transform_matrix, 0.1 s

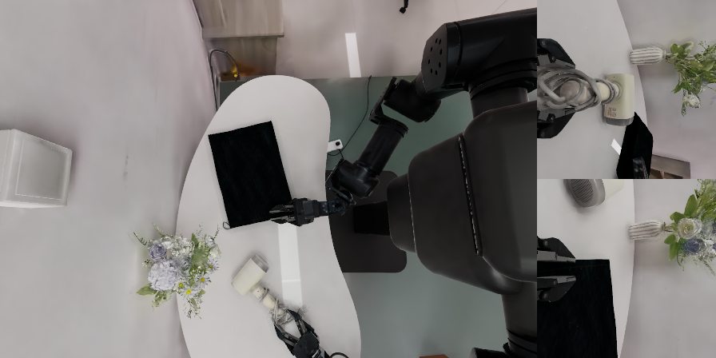R 310 -6 66, 91 11 -39, 12 -99 1, 18. L 287 319 36, 69 -66 -29, -69 -72 0, 49. Camera 333 23 894, 0 -18 -98, -100 1 0
right matrix: 0.388 0.117 0.914 0.310 0.051 -0.993 0.105 -0.006 0.920 0.006 -0.391 0.066; gripper: 0.018
left matrix: 0.212 -0.691 0.691 0.287 -0.199 -0.723 -0.662 0.319 0.957 0.003 -0.291 0.036; gripper: 0.049

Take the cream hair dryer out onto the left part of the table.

right matrix: 0.389 0.120 0.914 0.310 0.047 -0.993 0.110 -0.004 0.920 0.001 -0.392 0.052; gripper: 0.000
left matrix: 0.237 -0.624 0.745 0.279 -0.186 -0.782 -0.595 0.357 0.953 0.003 -0.302 0.036; gripper: 0.010
